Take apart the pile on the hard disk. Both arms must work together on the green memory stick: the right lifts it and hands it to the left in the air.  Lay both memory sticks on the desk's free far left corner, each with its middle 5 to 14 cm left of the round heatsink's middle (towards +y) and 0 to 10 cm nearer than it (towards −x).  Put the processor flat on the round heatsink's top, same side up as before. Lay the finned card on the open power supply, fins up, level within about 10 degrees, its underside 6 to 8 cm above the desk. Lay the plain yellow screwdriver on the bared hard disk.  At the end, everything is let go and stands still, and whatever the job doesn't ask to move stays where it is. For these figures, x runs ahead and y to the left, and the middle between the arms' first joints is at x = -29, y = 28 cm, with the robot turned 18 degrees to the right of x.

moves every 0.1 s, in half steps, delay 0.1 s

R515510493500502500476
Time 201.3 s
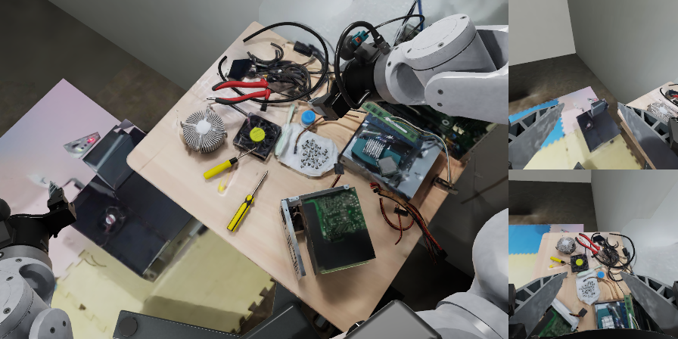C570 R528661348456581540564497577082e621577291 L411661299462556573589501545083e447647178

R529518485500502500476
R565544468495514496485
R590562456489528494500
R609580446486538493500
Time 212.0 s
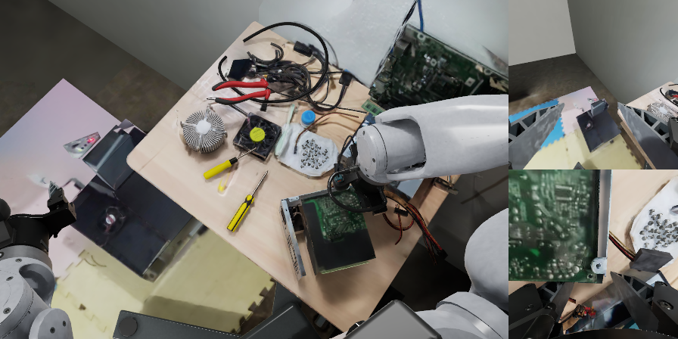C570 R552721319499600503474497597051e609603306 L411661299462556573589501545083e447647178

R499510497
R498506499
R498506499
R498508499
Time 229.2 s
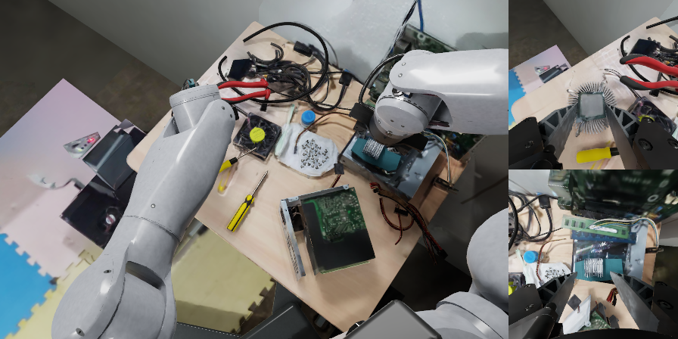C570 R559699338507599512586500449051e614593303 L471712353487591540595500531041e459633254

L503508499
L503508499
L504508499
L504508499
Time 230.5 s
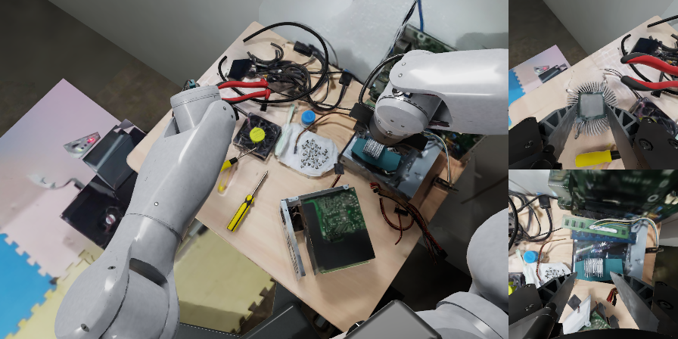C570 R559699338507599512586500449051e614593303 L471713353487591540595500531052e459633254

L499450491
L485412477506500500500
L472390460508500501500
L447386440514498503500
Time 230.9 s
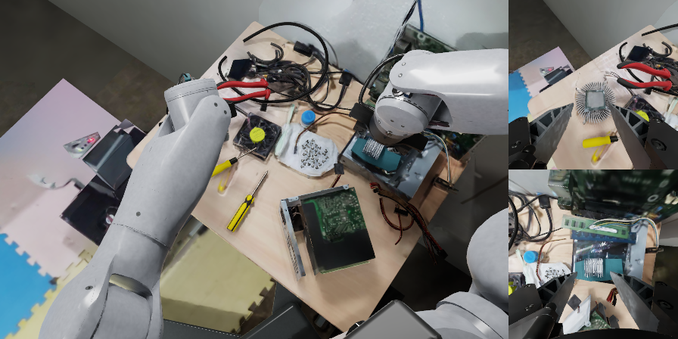C570 R559699338507599512586500449051e614593303 L468698348485590541595501531054e451635246

L435392427521496506500e404510407
L418412410523494506500e396500389
L407424404524496511500
L403438398524496511500
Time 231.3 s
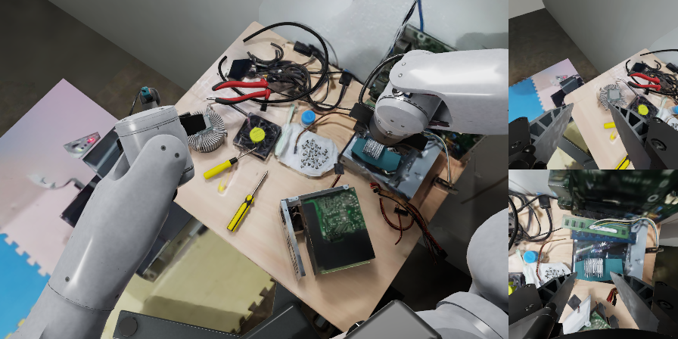C570 R559699338507599512586500449051e614593303 L453678332480582554594500534054e434636226

L402446394524496509500
R500512500 L399460391523494508500
R502524501 L397468392520494509500
R503532499 L412480404512496507500
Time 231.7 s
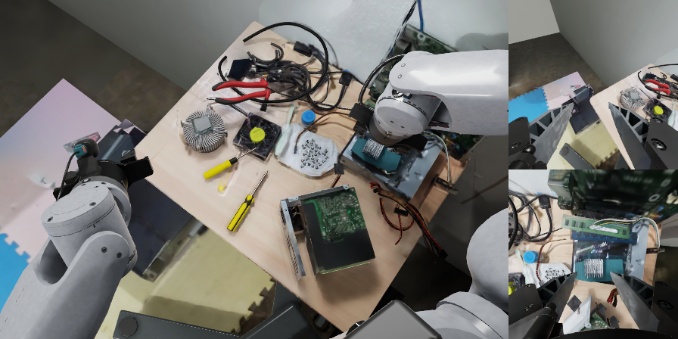C570 R559701338507599512586500449051e614594303 L433669312474570567593499537054e421629199

R501534498500498500500 L422488416508496507500
R501528498 L445494441504498506500
R501520498 L463500457
R500510500 L484498479
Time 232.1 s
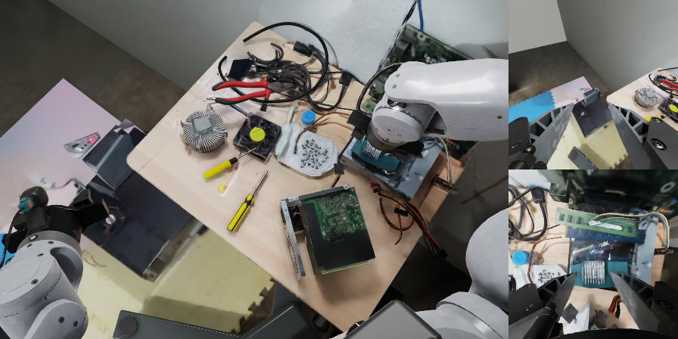C570 R560706338507599513587500450051e613596304 L422668300471567569592500539054e417618182

L495498492
hold
hold
hold
hold
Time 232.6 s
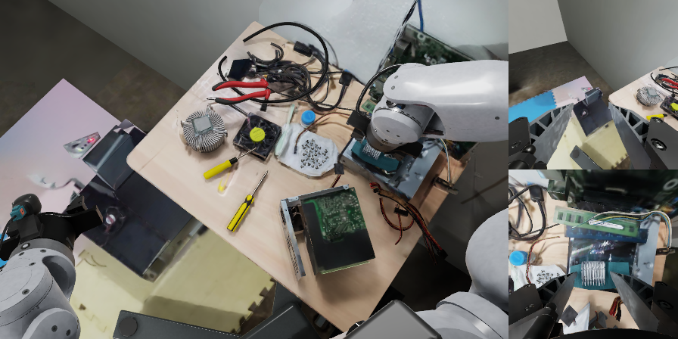C570 R560707338507599513587500450051e613596304 L421668299471567569592500539054e417616180

hold
hold
R500500500500500500460
R500500500500500500460
R500500500500500500462
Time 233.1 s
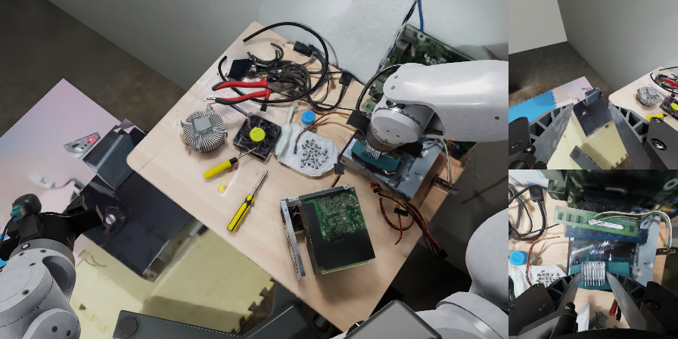C570 R560707338507599513587500450034e612596304 L421667299471567569592500539054e417616180

R500500500500500500467
R500500500500500500467
R500500500500500500467
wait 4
R496480494500498500490
R493460489500496500490
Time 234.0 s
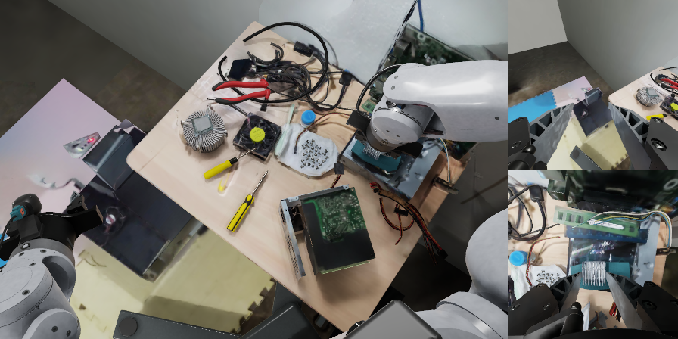C570 R560706337507599512587499451034e613595304 L421667299471567569592500539054e417616180

R472442460499478502490
R454436432501464503490
R440454403502450501490
R435472391502444501490
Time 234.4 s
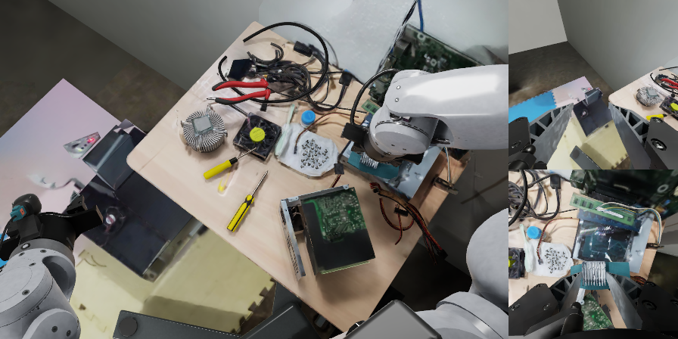C570 R552696326505599515596500472034e614593302 L421667299471567569592500539054e417616180

R431494379497444501490
R433506380496448501490
R440518395496460501490
R449526411495472502490
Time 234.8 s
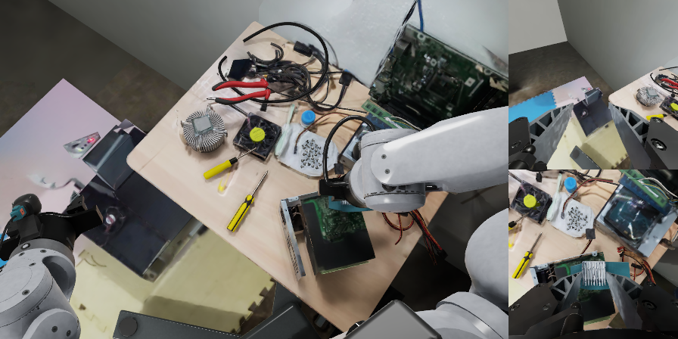C570 R540696305500599516600499507034e611599304 L421667299471567569592500539054e417616180

R467526443497486501490
R481524465
R492514486
R498506493
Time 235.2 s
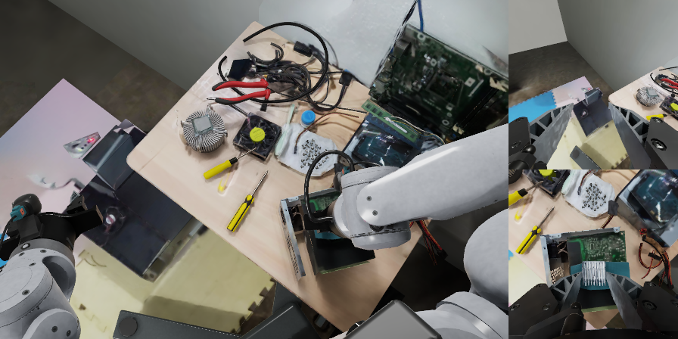C570 R536701297498599515599500513034e607607306 L421667299471567569592500539054e417616180

hold
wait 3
R500504500
R500506500
R500508500
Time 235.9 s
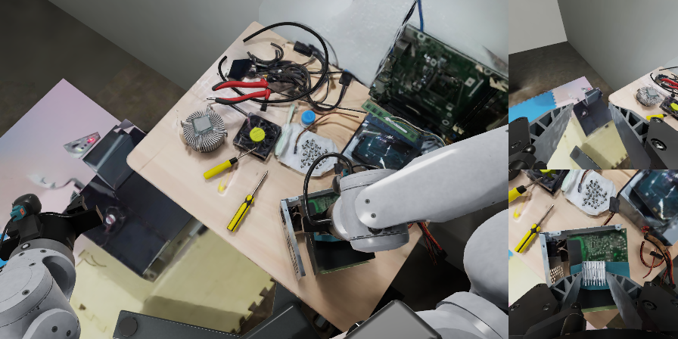C570 R536702297499599515599500513034e607608306 L421667299471567569592500539054e417616180

R500506500
R500508500
R498508499
R498508499
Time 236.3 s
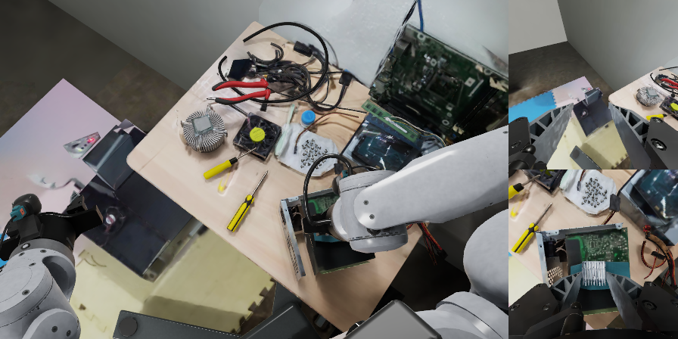C570 R536703297499599515599500513034e607608306 L421667299471567569592500539054e417616180

R498506499
R500506500
R500506500
R500506500
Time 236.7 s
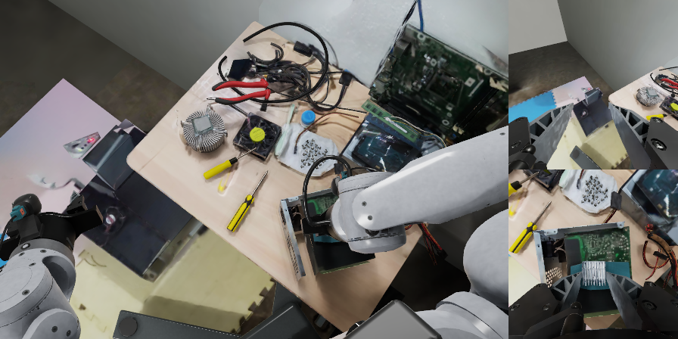C570 R536704297499599515599500513034e606609306 L421667299471567569592500539054e417616180

R498506499
R498506499
R500500500
R500500500
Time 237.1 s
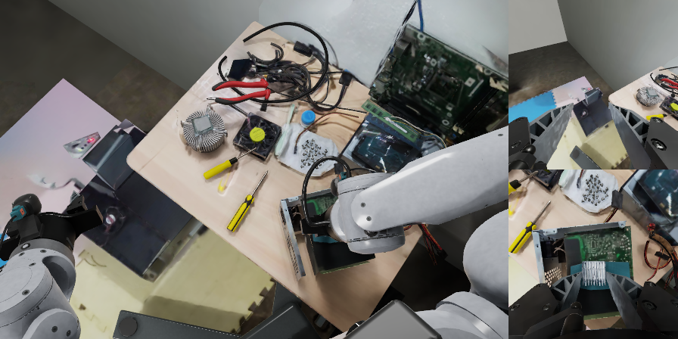C570 R536705297498599515599500513034e606609306 L421667299471567569592500539054e417616180

R500498500
hold
R500498500500500500514
R500498500500500500514
R500498500500500500512
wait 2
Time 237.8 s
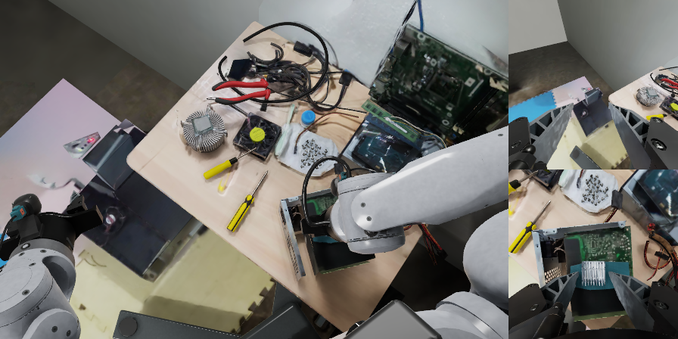C570 R536705297498599515599500513046e607609306 L421667299471567569592500539054e417616180

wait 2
R501476503
R504450506502496501500
R522424540508478501500
R543410569513462498500
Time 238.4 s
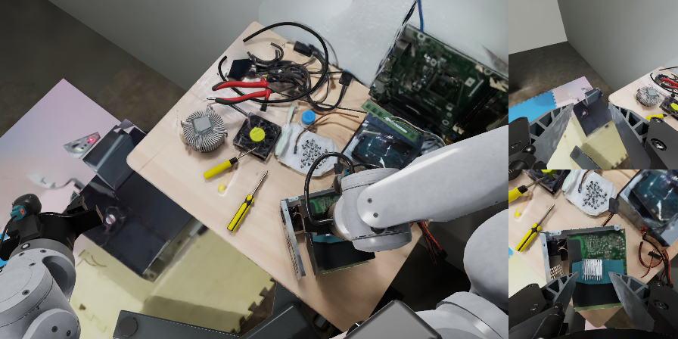C570 R537696298497599515598500521046e610601304 L421667299471567569592500539054e417616180

R568434606520454497500
R583462622522450497500
R598494627522450493500
R601512631522450491500
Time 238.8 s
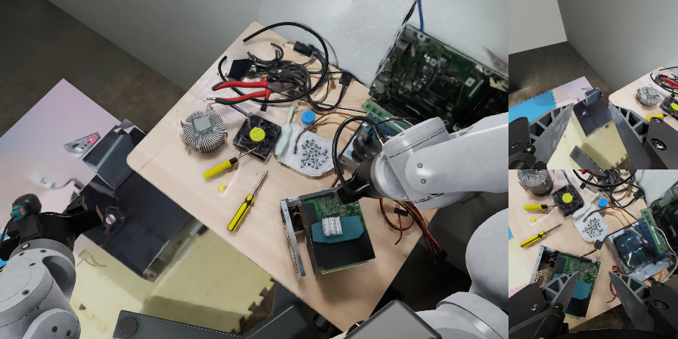C570 R549688320488596526583495556046e619582296 L421667299471567569592500539054e417616180

R599532619518452492500
R598542610515454493500
R583548592511468493500
R571548575508480495500
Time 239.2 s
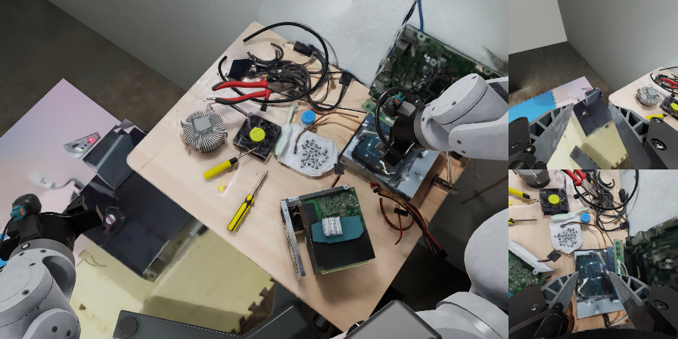C570 R566694343482593533560484578046e620576292 L421667299471567569592500539054e417616180

R539542546503490499500
R526534527
R509520510
R504510501
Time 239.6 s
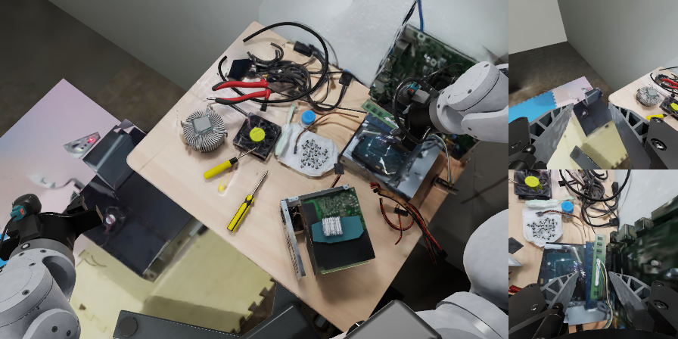C570 R571700350481592533557483581046e620579295 L421667299471567569592500539054e417616180

R501504498
hold
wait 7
R501504498500500500489
R501506498500500500489
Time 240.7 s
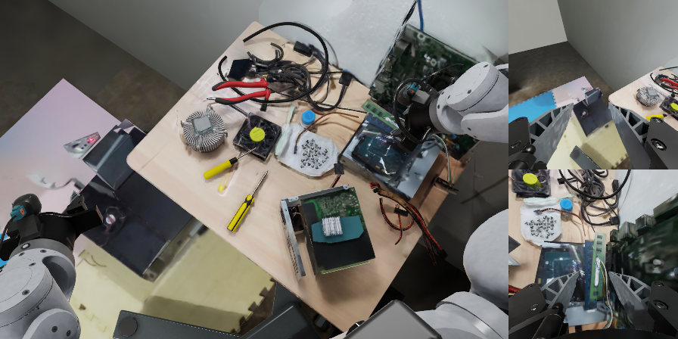C570 R571701350481592533556483581043e619580295 L421667299471567569592500539054e417616180

R501508498501500498493
R502508501
R500508500
R502508501
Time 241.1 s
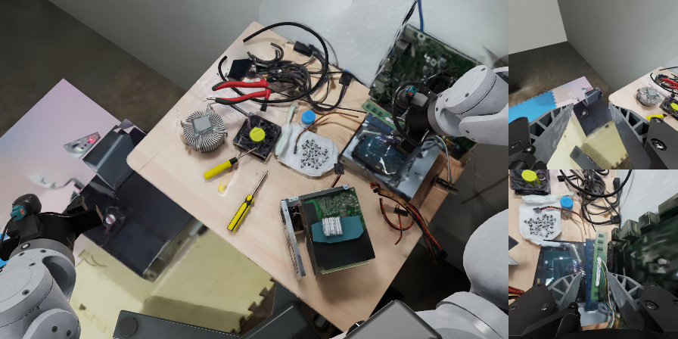C570 R571702349481593533556483581036e619581296 L421667299471567569592500539054e417616180

R500508500
R500508500
R500508500
R502508501
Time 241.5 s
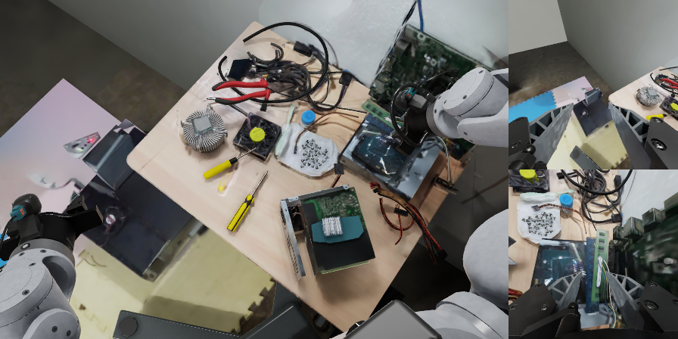C570 R571704349481593533556483581036e619582296 L421667299471567569592500539054e417616180

R502508501
R500508500
R500508500
R500508500
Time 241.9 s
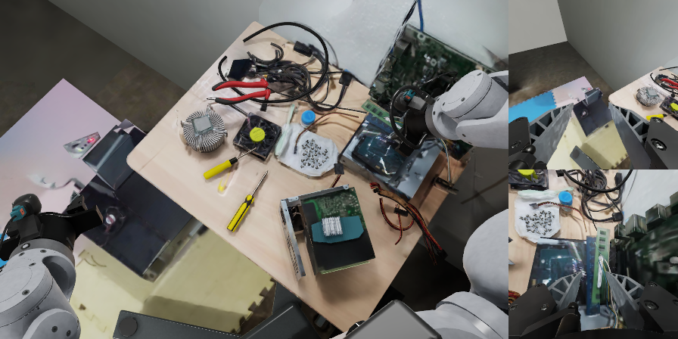C570 R571706349481593533556483581036e619583297 L421667299471567569592500539054e417616180

R502508501
R502506501
R502506501
R499506502
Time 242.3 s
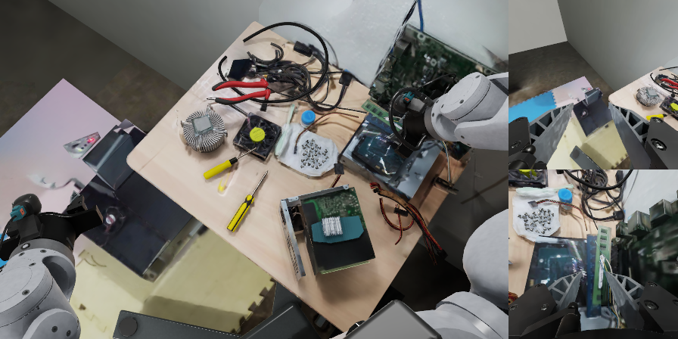C570 R572707349481593533556483581036e618584297 L421667299471567569592500539054e417616180

R500506500
R500506500
R502506501
R499506502
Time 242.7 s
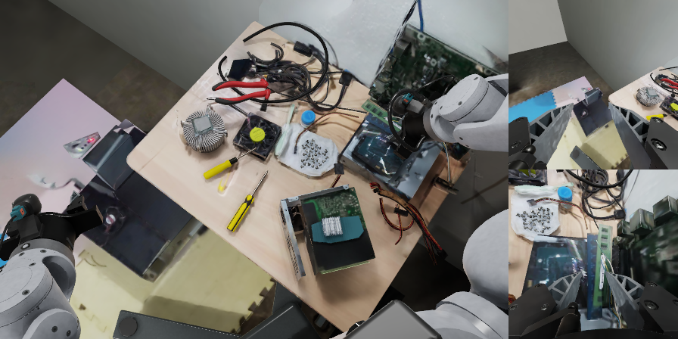C570 R571708349481592533556482581036e618585297 L421667299471567569592500539054e417616180

R500500500
hold
R500498500
R501496498
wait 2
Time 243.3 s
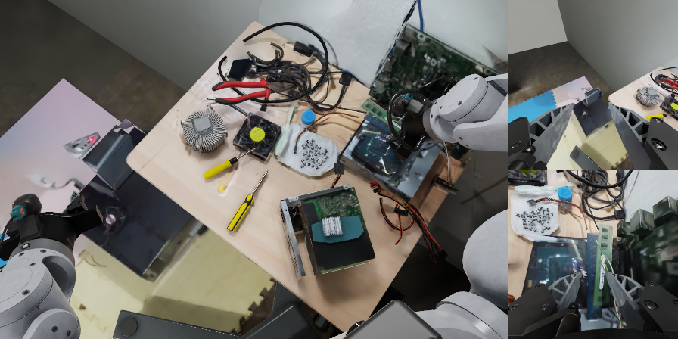C570 R571708349481593533556482581036e618585297 L421667299471567569592500539054e417616180

R501498503500500500464
R499498502500500500464
R499500502500500500478
R501500503500500500480
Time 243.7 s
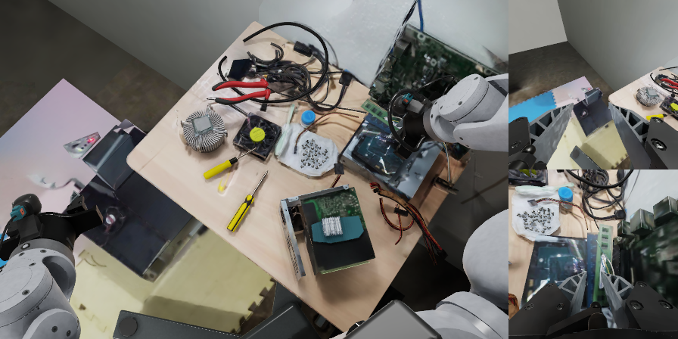C570 R571708349481593533556483581021e618585297 L421667299471567569592500539054e417616180

R501498503500500500480
R501498503502500501480
hold
hold
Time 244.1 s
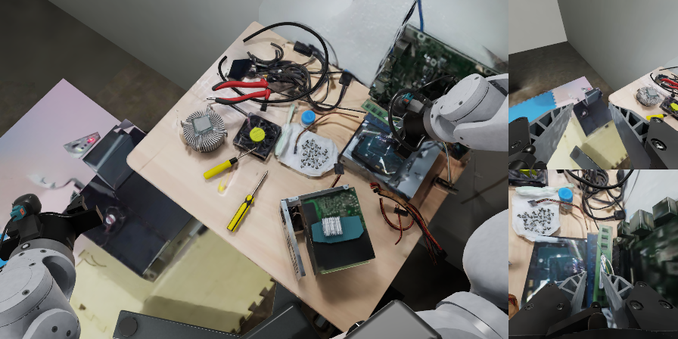C570 R571707349481592533556483581021e618585297 L421667299471567569592500539054e417616180

hold
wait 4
R485484495
R470468489
R425456479499498502490
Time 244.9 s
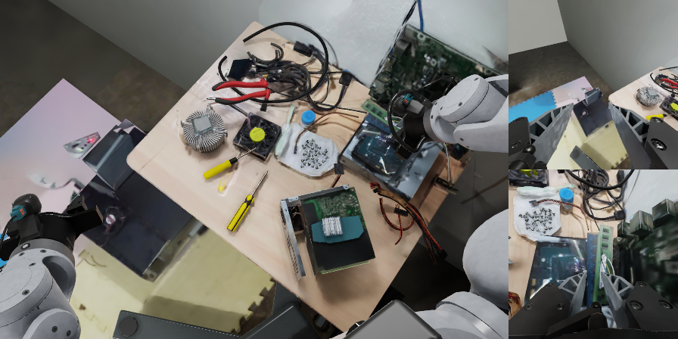C570 R569705348481593533556482581021e618584297 L421667299471567569592500539054e417616180

R391454471497496503490
R361466462495492507490
R352476461497490509490
R347488457495490509490
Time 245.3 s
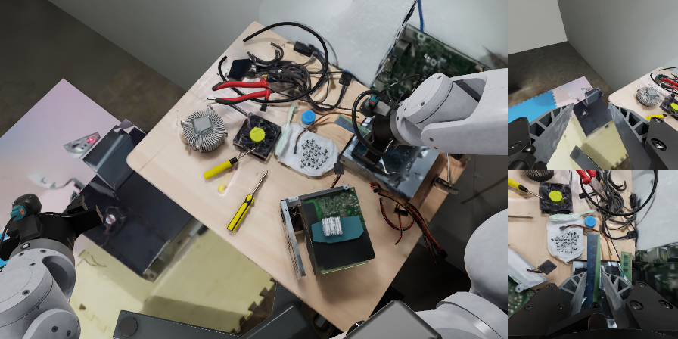C570 R547699341480593530554485583021e616589300 L421667299471567569592500539054e417616180

R347492457495490509490
R344498454494488511490
R345504452492488510490
R348510455492488510490
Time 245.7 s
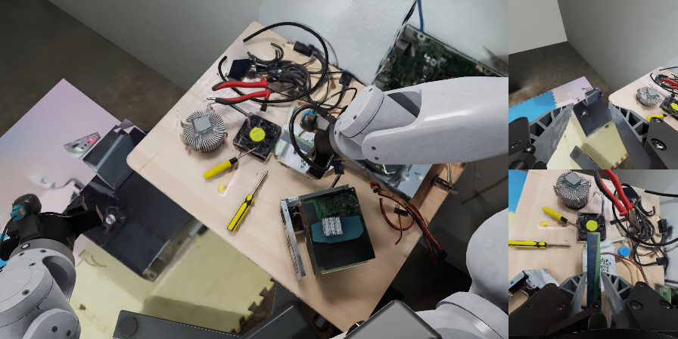C570 R520699332475593525549490587021e606604308 L421667299471567569592500539054e417616180

R347514457492488510490
R351520454493490508490
R351524454495490509490
R353536453493490506490
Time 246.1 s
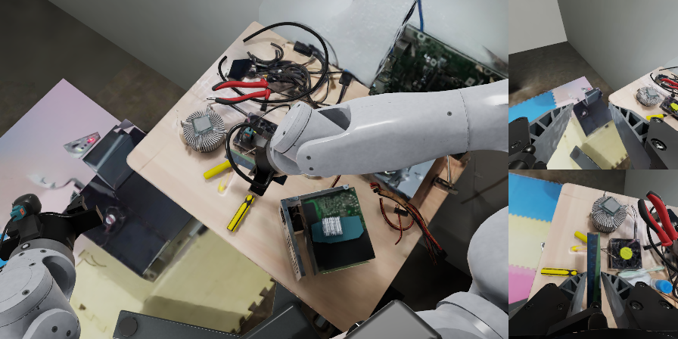C570 R492704325469593519544496590021e588620313 L421667299471567569592500539054e417616180

R362546454493490506490e376552514
R385554460496494505490e391538507
R410556471
R447550483
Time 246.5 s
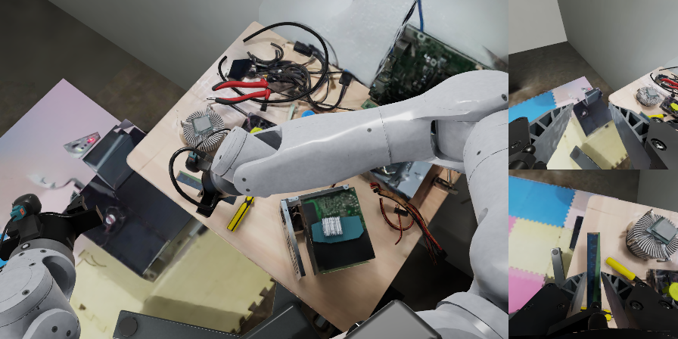C570 R471714318466593516541499591021e569629314 L421667299471567569592500539054e417616180

R471542487
R491524495
R497508497
hold
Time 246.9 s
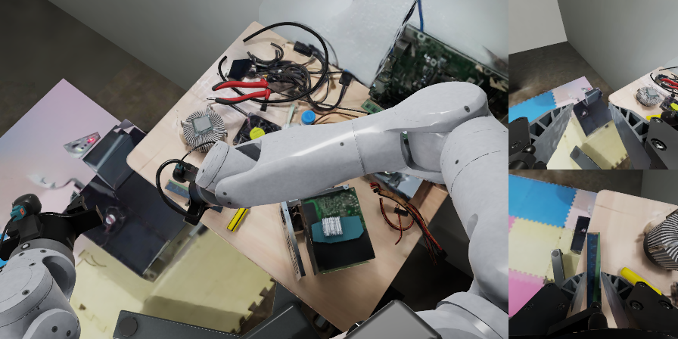C570 R467720317466593516540499592021e563633313 L421667299471567569592500539054e417616180

hold
R496504499
R499508497
R499508497
R501508496
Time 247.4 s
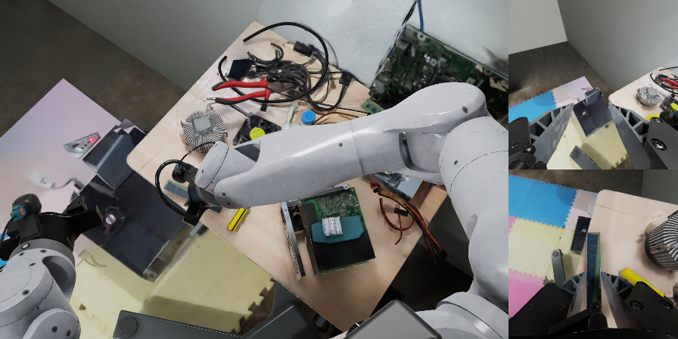C570 R467720316466593516540500592021e563633313 L421667299471567569592500539054e417616180

R499508497
R501510498
R501510498
R501508498
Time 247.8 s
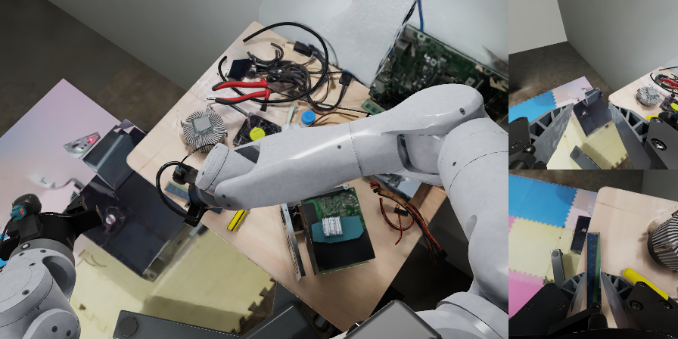C570 R467722316465593516540500592021e562633312 L421667299471567569592500539054e417616180

R501508498
R501508498
R501508498
R499508497
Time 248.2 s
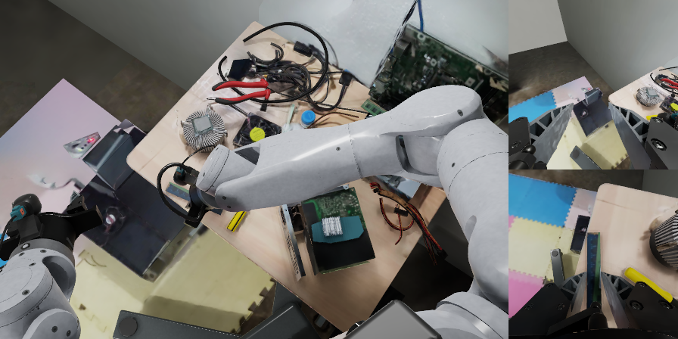C570 R467723316466593516540500592021e562634312 L421667299471567569592500539054e417616180

R501508498
R500500500
R500500500
hold
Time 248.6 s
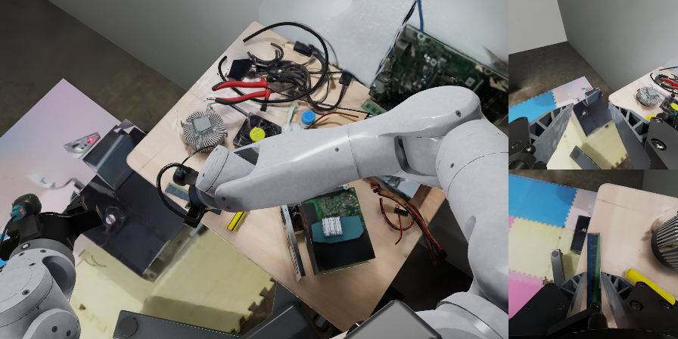C570 R467723316465593516540500592021e562634312 L421667299471567569592500539054e417616180

hold
hold
R500500500500500500520
R500500500500500500520
R500500500500500500517
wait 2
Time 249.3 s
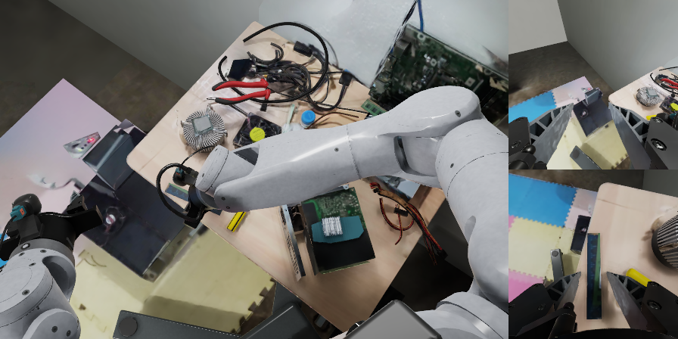C570 R467724316465593515540500592039e562633312 L421667299471567569592500539054e417616180

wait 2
R506478502
R511456504
R541430521499502497500
R572418537498504495500
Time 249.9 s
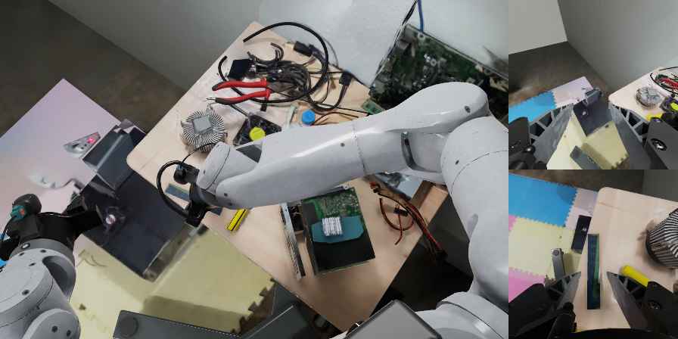C570 R470717316467593514540501592039e567630314 L421667299471567569592500539054e417616180

R602426554497506490500
R617440560496508488500
R626454563497510486500e586418515
R629460562495510485500e582414509
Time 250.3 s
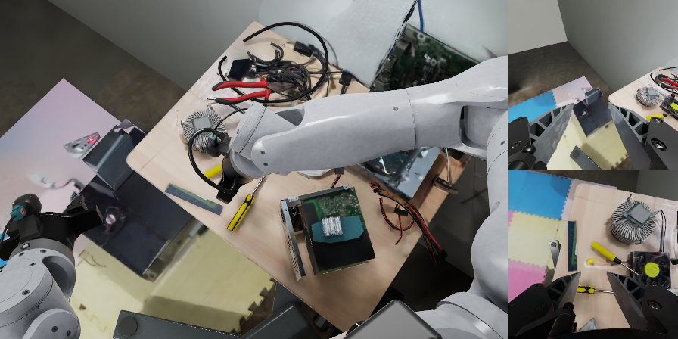C570 R492705325475596510544502590039e583619316 L421667299471567569592500539054e417616180

R631466567495508485500
R631472567495510485500
R634482564495510483500
R633484561495510485500
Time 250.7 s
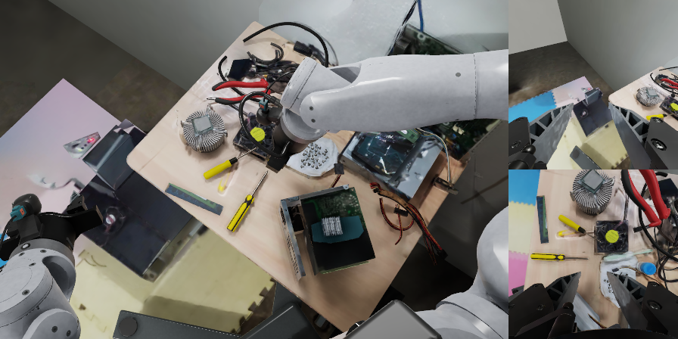C570 R517700335486599506548502588039e596606315 L421667299471567569592500539054e417616180

R634488564495510485500
R636492565495510483500e542452479
R633498561495510485500e530456483
R627498566496510488500
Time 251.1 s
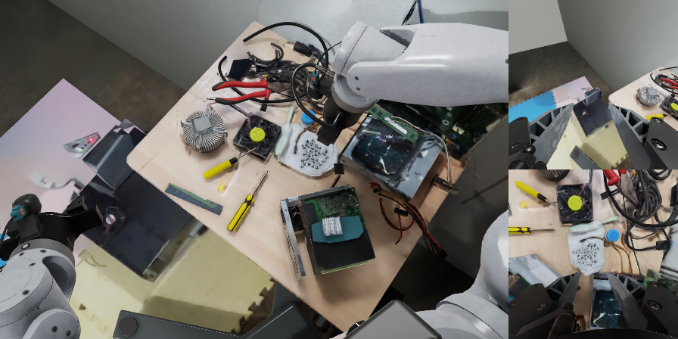C570 R542699346496600501553501585039e605598311 L421667299471567569592500539054e417616180

R608504559499508491500
R590508550501504496500
R559512532
R540514523
